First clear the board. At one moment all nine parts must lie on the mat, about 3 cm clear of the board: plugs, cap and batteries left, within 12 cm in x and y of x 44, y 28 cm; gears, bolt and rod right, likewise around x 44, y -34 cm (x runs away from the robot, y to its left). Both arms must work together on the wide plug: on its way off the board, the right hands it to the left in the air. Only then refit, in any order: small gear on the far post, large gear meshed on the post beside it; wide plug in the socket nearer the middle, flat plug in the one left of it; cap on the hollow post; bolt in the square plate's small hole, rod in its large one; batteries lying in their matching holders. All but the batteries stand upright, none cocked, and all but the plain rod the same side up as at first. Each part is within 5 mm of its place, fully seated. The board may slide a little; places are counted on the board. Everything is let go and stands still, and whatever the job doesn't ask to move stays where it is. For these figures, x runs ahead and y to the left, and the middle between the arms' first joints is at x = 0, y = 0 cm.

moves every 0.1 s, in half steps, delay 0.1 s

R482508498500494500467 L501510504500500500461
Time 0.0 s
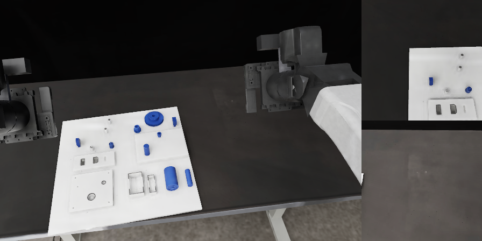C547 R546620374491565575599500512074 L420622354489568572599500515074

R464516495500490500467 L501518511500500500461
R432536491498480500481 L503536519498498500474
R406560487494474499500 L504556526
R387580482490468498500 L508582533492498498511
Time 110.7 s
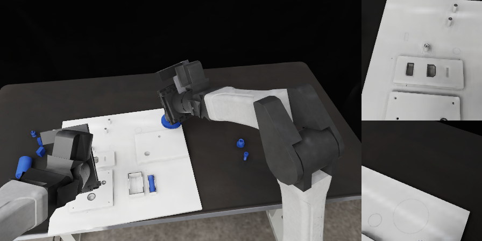C547 R489657401450561562579503561030 L440658347482569570597500525024

R384442526529468518490 L432488499502514500500
R400442522527472517490 L448488501504514501500
R400446520524480519490 L451486504504516501500
R402450521522488518490 L449484508504518501500
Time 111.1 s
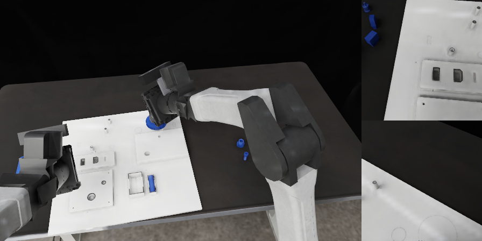C547 R477659400443559557572502570030 L428658346481570569597501526024

R390456526522494518490 L432482509504516501500
R407454524522496518490 L448482510503514503500
R408456522520498518490 L451482512503518503500
R409458524520502518490 L447480515504518501500
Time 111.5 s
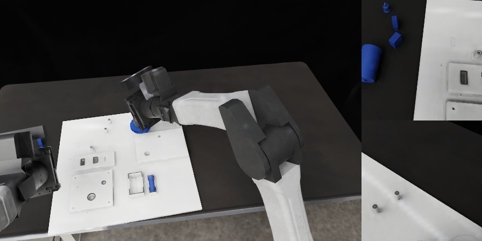C547 R465662399440559554568502574030 L418659345481571568597501526024

R396460529520502518490 L426476516506516501500
R416458528520504518490 L440474518507514504500
R416458520518502517490 L448472520509518504500
R424456522516502518490 L452472519509518504500
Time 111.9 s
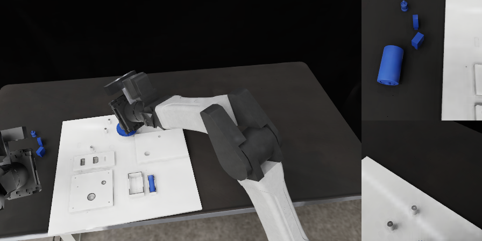C547 R455665399440558555568501574030 L407660344482573566597500525024

R425454528518502519490 L446470519509516504500
R432456524516502518490 L444470517509512504500
R444456519514502516490 L460470519509514504500
R450458516513502516490 L469474515507514504500
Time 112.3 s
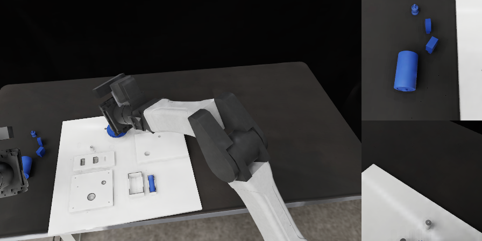C547 R447666399439556556568500573030 L399660344484573567597500523024

R457458516513502514490 L474478512507512504500
R459458514511500513490 L477480511505510503500
R458464512511498515490 L477482509506508501500
R459466508509498513490 L477480511506508501500
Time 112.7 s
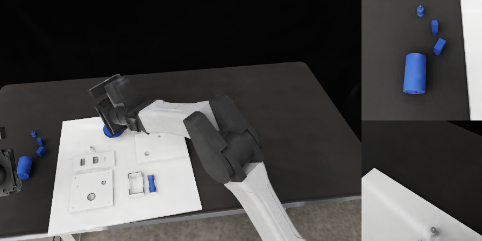C547 R444667400440556557569500572030 L395660344485573567598500522024

R463470507509500513490 L477480509506508501500
R463472507507500512490 L477480509505508503500
R467474506508498510490 L483480508505508503500
R469474507508498510490 L489480510505508503500
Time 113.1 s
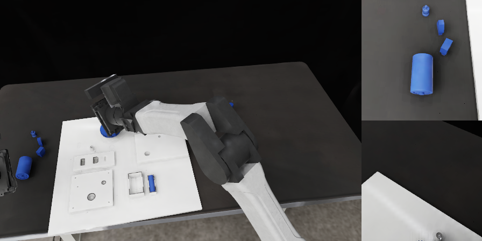C547 R442667400440555558569500572030 L392661344486573567598500521024

R476474506508498510490 L493480511505508503500
R478474507508498510490 L493478511506508501500
R478474507508498510490 L493478511506506501500
R478474507508498510490 L493478511506506501500
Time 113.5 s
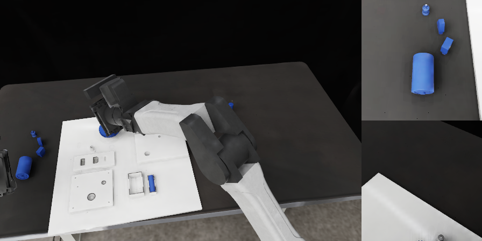C547 R441667400440555558569500572030 L392661344486573567598500520024

R478474507508498510490 L496482507506504501500
R480474507506498510490 L500490502
R484476506506498508490 L502498499
R490476508504500507490
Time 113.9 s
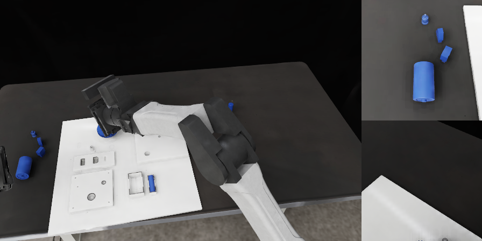C547 R440666400439554558569500573030 L391659346487571570598500518024

R494480509505500505490
R497484505
R499488504
R501494502
